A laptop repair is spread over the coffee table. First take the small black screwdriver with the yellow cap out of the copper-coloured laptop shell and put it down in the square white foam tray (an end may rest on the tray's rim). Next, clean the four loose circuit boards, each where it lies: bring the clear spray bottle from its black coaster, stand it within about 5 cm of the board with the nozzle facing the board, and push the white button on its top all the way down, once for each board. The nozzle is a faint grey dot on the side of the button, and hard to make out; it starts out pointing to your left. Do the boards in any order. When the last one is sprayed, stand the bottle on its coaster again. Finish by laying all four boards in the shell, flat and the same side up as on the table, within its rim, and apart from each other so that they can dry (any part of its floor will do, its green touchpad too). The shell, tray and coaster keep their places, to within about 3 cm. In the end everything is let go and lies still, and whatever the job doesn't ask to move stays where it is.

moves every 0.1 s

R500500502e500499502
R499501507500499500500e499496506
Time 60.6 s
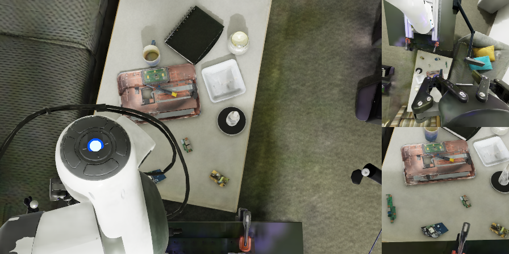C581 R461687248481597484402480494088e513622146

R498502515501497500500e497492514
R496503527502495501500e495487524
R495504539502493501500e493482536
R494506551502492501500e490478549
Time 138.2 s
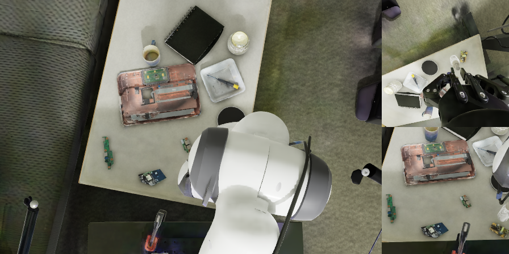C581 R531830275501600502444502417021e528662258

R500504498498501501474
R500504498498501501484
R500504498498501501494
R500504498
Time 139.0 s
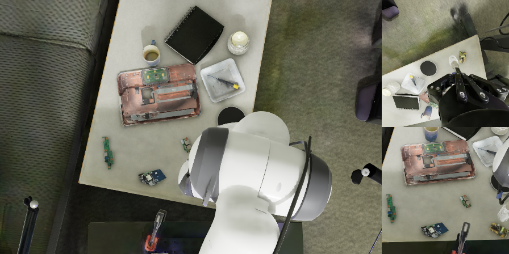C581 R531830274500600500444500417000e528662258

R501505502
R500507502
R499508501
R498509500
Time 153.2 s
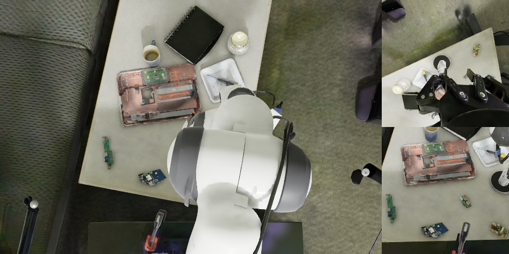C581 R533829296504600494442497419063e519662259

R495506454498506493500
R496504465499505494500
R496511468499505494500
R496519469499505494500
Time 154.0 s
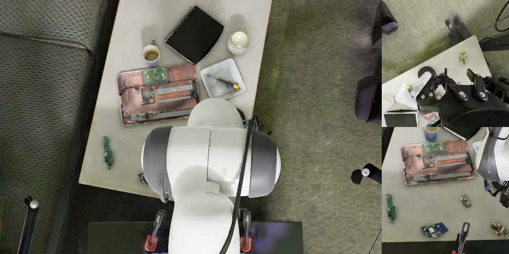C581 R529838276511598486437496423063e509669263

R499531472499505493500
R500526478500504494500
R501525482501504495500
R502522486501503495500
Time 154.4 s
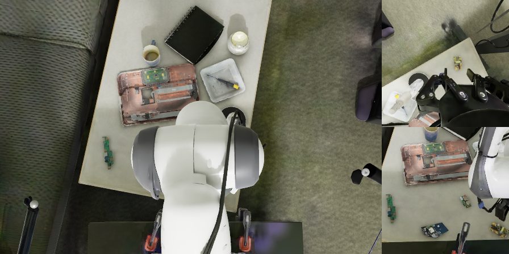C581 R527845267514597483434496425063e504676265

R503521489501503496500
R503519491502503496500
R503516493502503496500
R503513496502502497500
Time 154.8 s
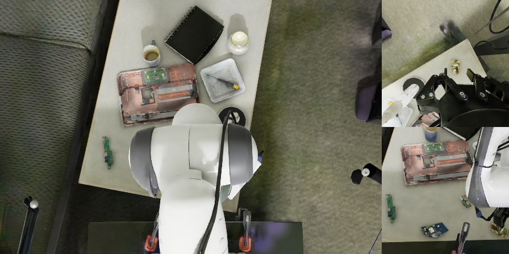C581 R527849263516597481433496426063e502681266

R502511498503502497500
R502510499503502497500
R502510498503502497500
R501510497503501498500
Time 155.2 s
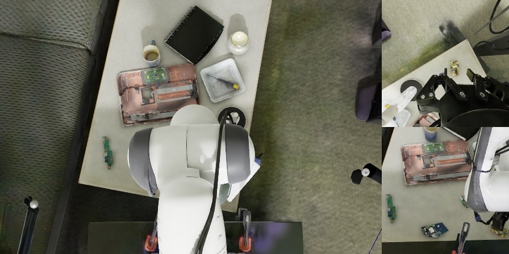C581 R527851261516597481433497426063e501683266

R501509498503501498500
R501509498503501498500
R501507500503502498500
R501506502503502498500
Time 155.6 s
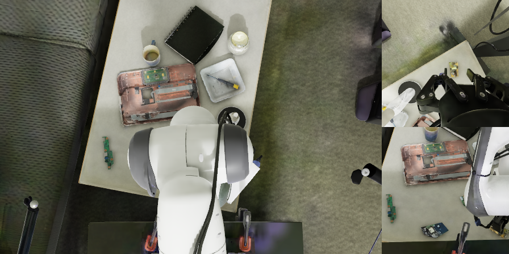C581 R527853260517597481433497426063e501685266

R500504503503502499500
R500504504503502499500
R500503503503502499500
R500503503503502499500
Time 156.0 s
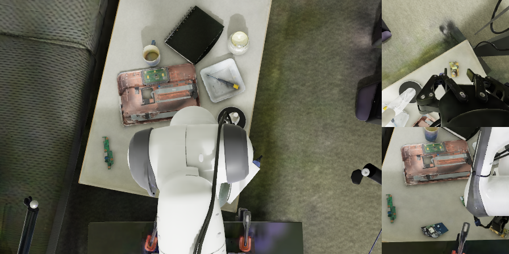C581 R527853261517597482433498426063e501685266

R500503502
R500503501
R500502500
hold
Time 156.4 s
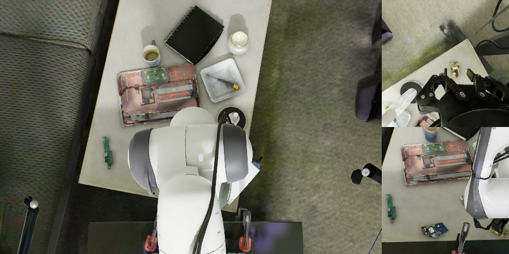C581 R527854261517597484432500427063e501686266

hold
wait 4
R499509500
R499517499
R499518499
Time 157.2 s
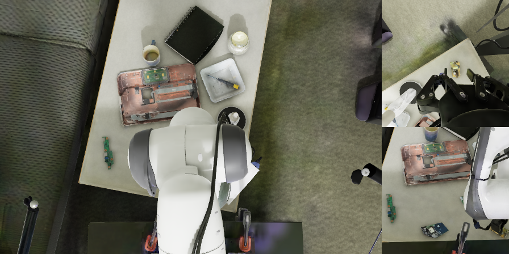C581 R527855261517597484432500427063e501688266

R499521498
R499521499
R499520500
R499516500
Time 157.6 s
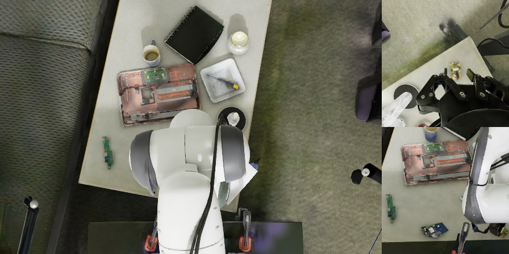C581 R527860260517597483432500427063e501693266

R499513501
R500512501
R500511501
R500510500
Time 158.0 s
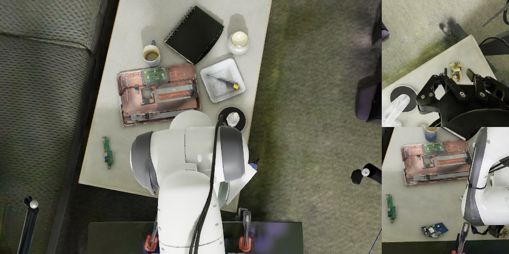C581 R527863260518597483432500427063e501696266

R499510500
R499509500
R499508500
R499506500
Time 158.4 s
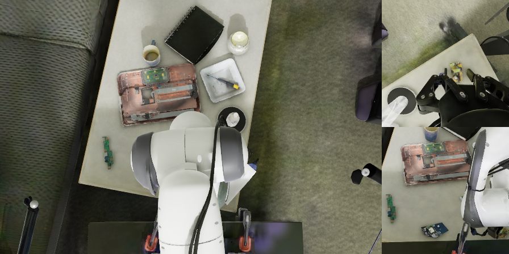C581 R527865260518597483432500427063e501698266

R500504500
R500502500
hold
hold
hold
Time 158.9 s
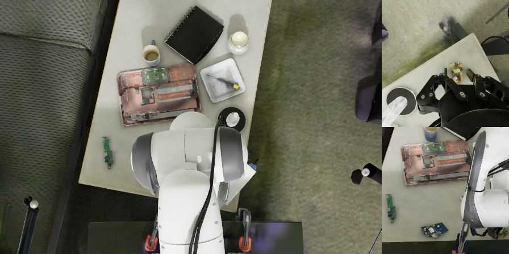C581 R527866260518597484432500427063e501699266

R500501500500500500460
R500501500500500500460
R500500500500500500460
R500500500500500500460
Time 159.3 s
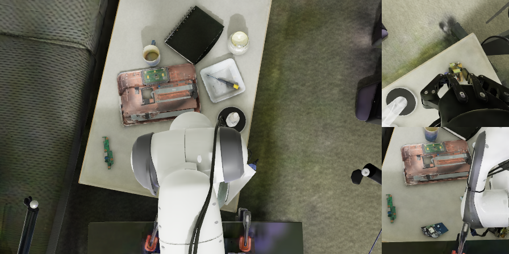C581 R527866260518597484432500427038e500699266

R500500500500500500460
R500500500499500500463
R500500500499500500463
R501500500499500500463
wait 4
R500489500
R500478500
R491462509499505500490
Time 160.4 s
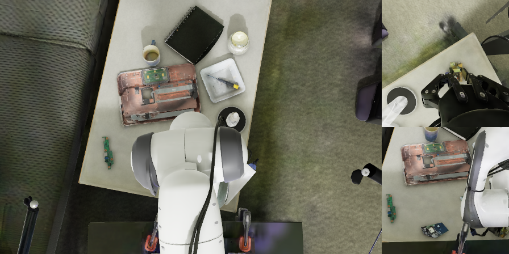C581 R526865261517597484432500427036e500697266

R482446518499509500490
R473449525499512500490
R465458527497513500490
R461469527496513500490
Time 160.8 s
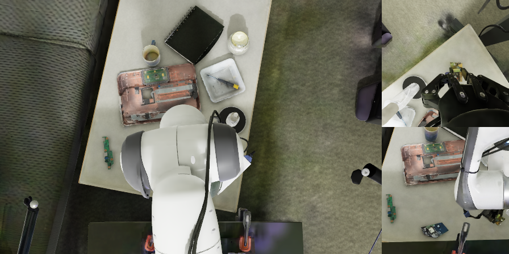C581 R520856270516598485424502434036e496688266

R470479516496510500490
R471487518497510500490
R472491520497511501490
R469493526497513501490
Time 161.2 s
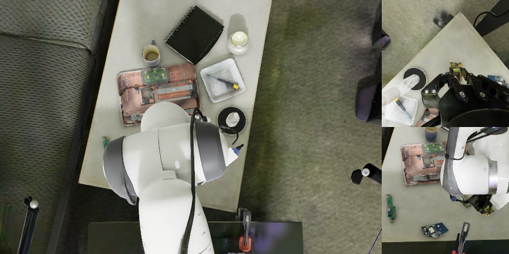C581 R511853277515597483418502442036e490684264

R475493522497511501490
R472493524497511501490
R471493525497511501490
R468493529497512500490
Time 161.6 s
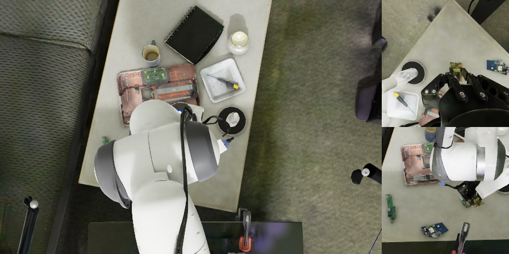C581 R502853285512598482413501451036e486684263

R474493523497510500490
R474494524497510500490
R474496525497510500490
R472497529497512500490
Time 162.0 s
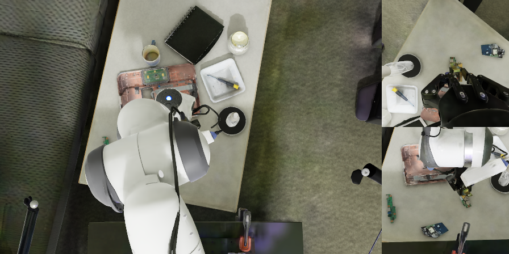C581 R493852294509598480408500461035e482684262

R478498523497509499490
R477500525497509499490
R475501526497510499490
R471502530497512499490
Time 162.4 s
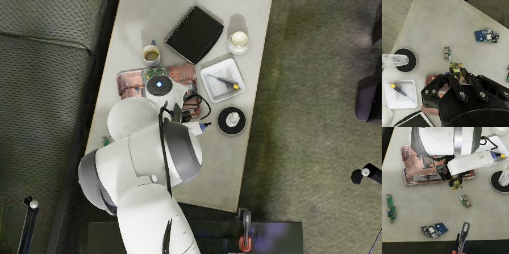C581 R485851302507598479405500470035e479686261

R477501524497509499490
R476501526497509499490
R475502527497510500490
R471502532497512500490
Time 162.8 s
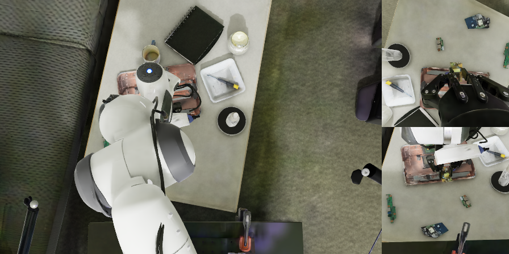C581 R477851310505598478402500480035e476690261

R477501526498509500490
R476503527498509499490
R474505527497510499490
R473506529497511499490
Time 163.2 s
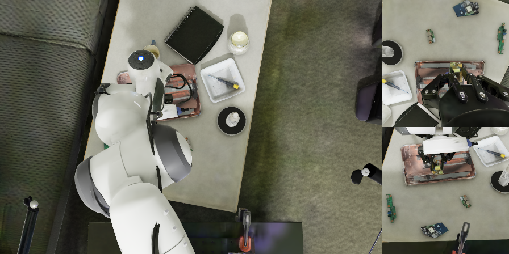C581 R469852318502598478401500490035e475695260

R478506524498508500490
R483512519498507500490
R488516513497505499490
R491518511497505499490
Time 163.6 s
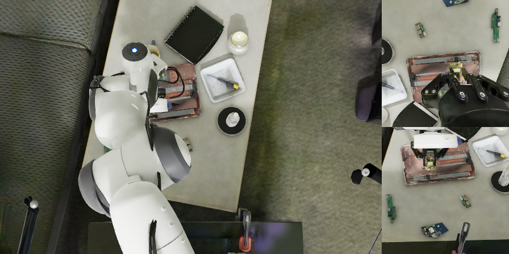C581 R463855323500598478400500497035e475703260

R494515509498503499490
R497514506
R499511503
R500510502
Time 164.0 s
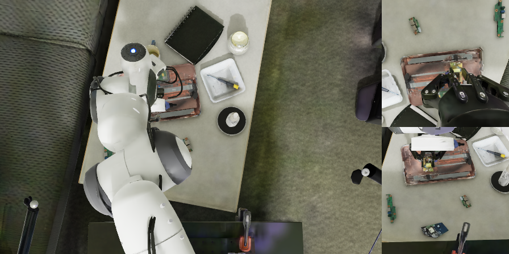C581 R462859325501598478400500499035e475709259

R500507501497501500490
R500506501497501500490
R501506501497500500490
R501505501497500500490
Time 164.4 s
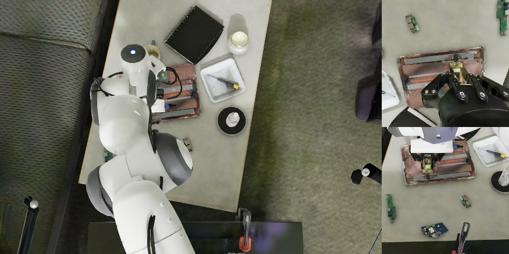C581 R461862325501598478400500499035e476713258

R502504501497500500490
R502501501497500500490
R502499501e507505502
R502499500
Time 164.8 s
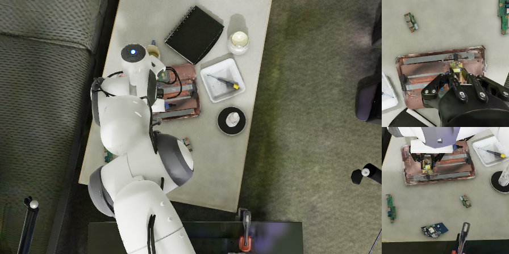C581 R461863325501598478400500499035e476714258

R503499500
R503499499
R502499499
hold
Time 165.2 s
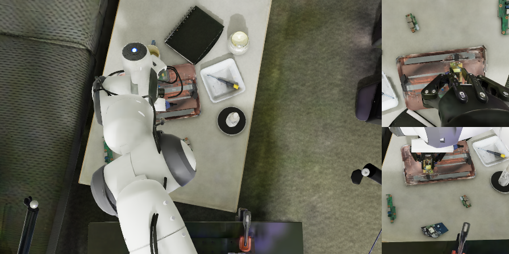C581 R462863325501597476400500499035e477715258

hold
hold
hold
hold
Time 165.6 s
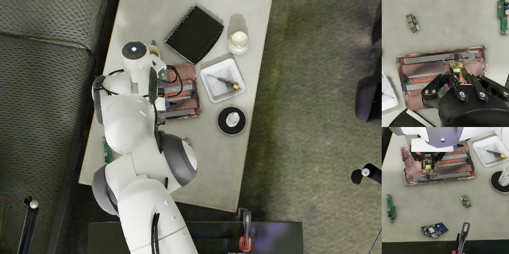C581 R462863325501597476400500499035e478715258

hold
hold
hold
R501500500500500500514
R501500500500500500512
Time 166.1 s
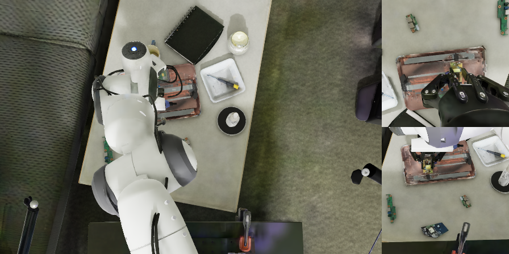C581 R462863325501597476400500499038e478715258

R501500500500500500512
R501500500500500500506
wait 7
R500488499
R500476499
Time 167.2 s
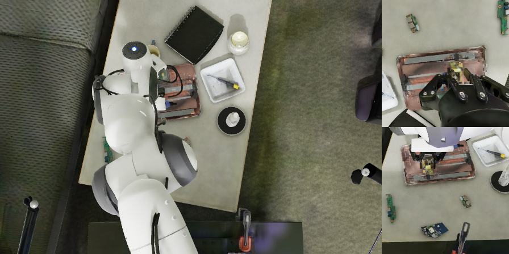C581 R462863325500597476400500499047e478714258

R509470490502497500516
R519465480504494501516
R522468474505493501514
R526475463505491501500
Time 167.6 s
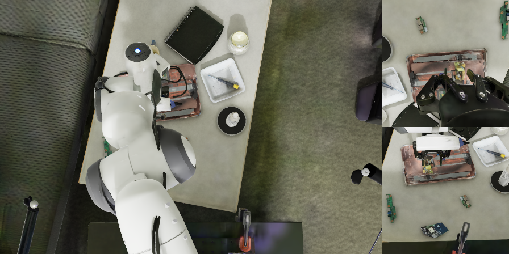C581 R467857324502598479400501495064e477705260

R529481457506490502500
R531486455507489503500
R533487453507488503500
R535487454508488503500
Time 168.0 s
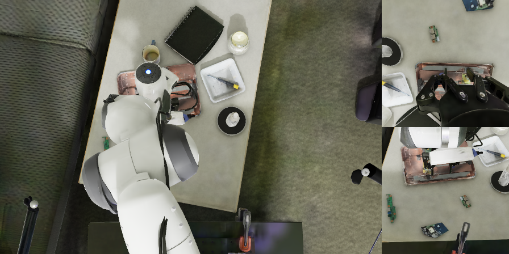C581 R475857314502599486401500484064e479696262

R534486457508488503500
R535485458508488503500
R534485460508488502500
R532484463508489502500
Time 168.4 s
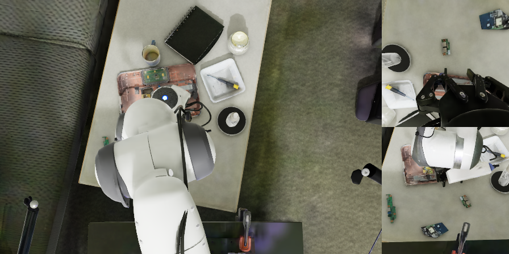C581 R485858303501600493404499473064e486691264

R525484471506491501500
R521484475505493501500
R517485480504494500500
R515485483504495500500
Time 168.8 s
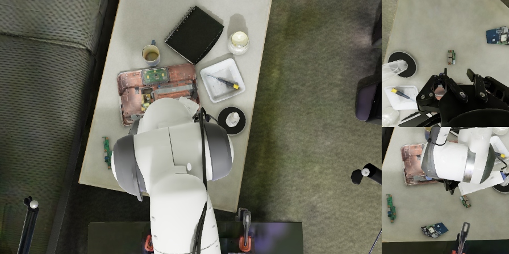C581 R492858296500600497405499468064e494690266

R513486485504495500500
R512487487503496500500
R510487491503496500500
R509488492502497500500
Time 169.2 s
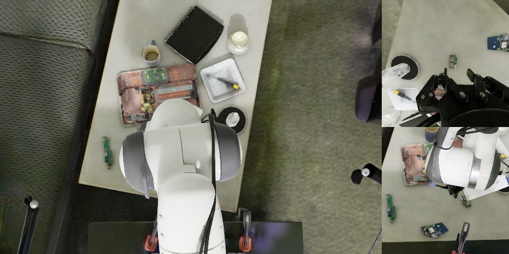C581 R494857293499600498406499466064e497689266

R509488493502498499500
R509488492502498499500
R508488494502498499500
R508488494502498499500
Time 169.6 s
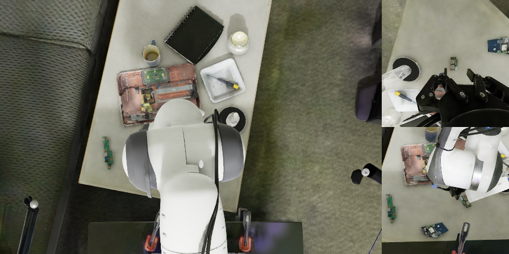C581 R495857291500600498406499466064e499689266

R508488495502498499500
R507488496502498500500
R506488497502498500500
R505488497502498500500
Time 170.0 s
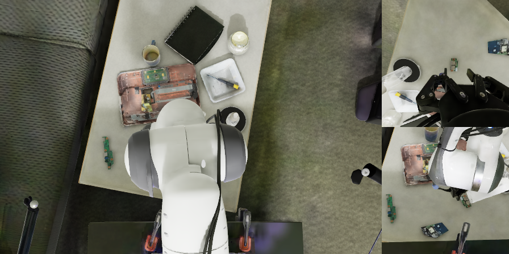C581 R496857291499600497406498466064e499689266

R505488498503498499500
R504488498503498499500
R503489497
R502492498
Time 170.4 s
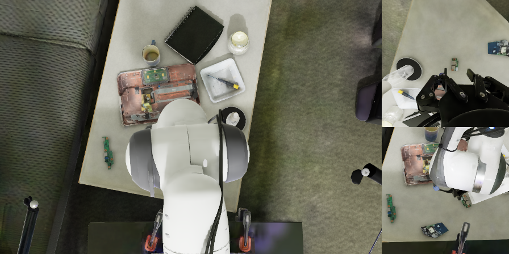C581 R497855290500600500407500464064e500688266

R501495499
R501498500
hold
R500502501
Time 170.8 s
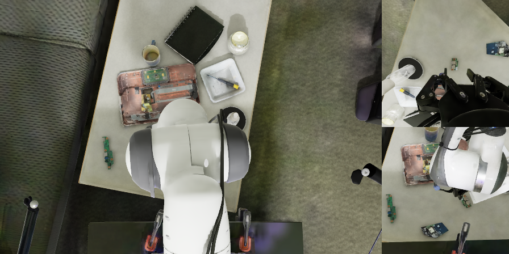C581 R497854290500600500407500464064e500686266

R500503501
R500503501
R500503501
R500503501
R500503501
R500503501
R500503501
R500513501
R500521501
R500522501
R500524501
R500523502
